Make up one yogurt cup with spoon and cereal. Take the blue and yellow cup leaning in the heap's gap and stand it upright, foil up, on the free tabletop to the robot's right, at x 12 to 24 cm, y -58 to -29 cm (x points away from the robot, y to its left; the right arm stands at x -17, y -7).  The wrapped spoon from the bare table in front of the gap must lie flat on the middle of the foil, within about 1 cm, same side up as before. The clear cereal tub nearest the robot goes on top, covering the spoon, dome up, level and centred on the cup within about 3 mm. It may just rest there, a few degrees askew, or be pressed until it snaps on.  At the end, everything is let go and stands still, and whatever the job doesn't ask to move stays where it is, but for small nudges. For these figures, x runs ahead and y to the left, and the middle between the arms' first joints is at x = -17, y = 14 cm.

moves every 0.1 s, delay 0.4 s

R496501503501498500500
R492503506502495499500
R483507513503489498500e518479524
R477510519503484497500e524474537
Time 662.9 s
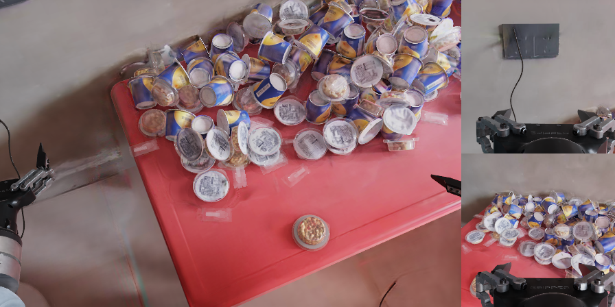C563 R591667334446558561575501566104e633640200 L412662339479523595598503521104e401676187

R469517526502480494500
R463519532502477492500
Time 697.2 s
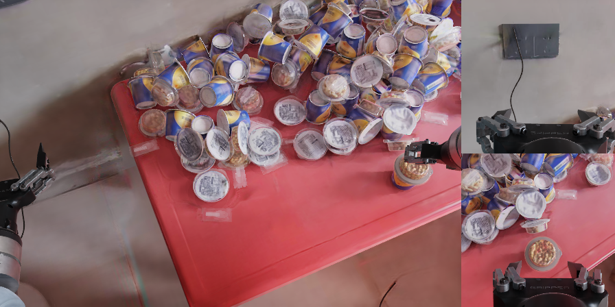C563 R594692343507594533598499482074e647616248 L412662339479523595598503521104e401676187

hold
hold
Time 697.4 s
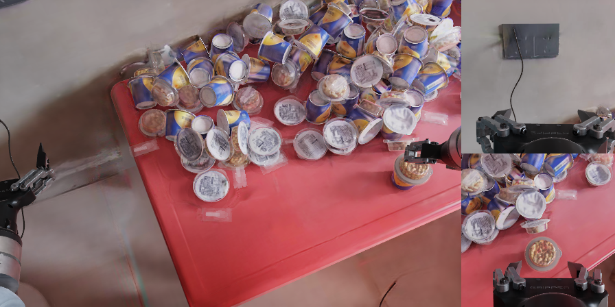C563 R594692343507594533598499482074e647616248 L412662339479523595598503521104e401676187

hold
hold
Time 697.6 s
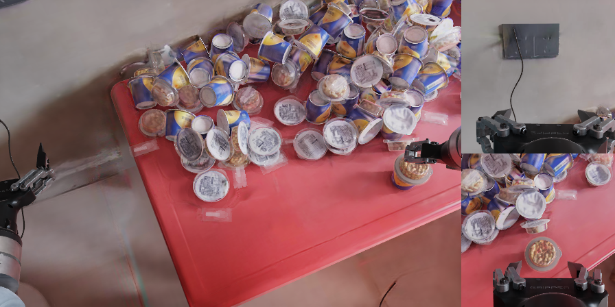C563 R594692343507594533598499482074e647616248 L412662339479523595598503521104e401676187

hold
hold
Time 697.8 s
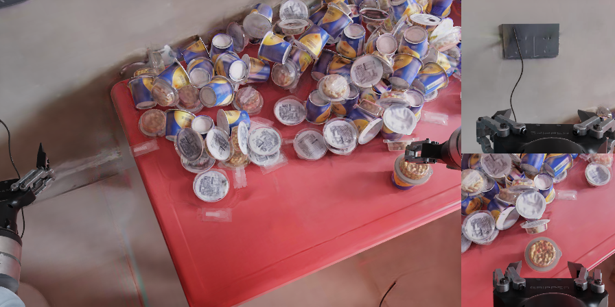C563 R594692343507594533598499482074e647616248 L412662339479523595598503521104e401676187

done
